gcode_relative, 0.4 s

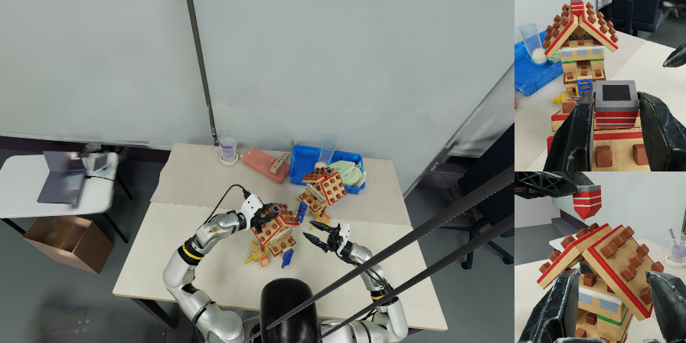R 300 -103 285, 50 86 4, 86 -50 -2, 44. L 332 17 334, 50 -84 -23, -86 -51 -2, 25. Camera -103 78 1016, 66 -1 -75, 2 -100 3

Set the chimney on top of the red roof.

T1 G91 G1 X0.0 Y0.0 Z0.0 A0.0 B0.0 C0.0 S43.9
T2 G91 G1 X6.9 Y-4.8 Z-1.6 A1.3 B0.6 C1.7 S0.0
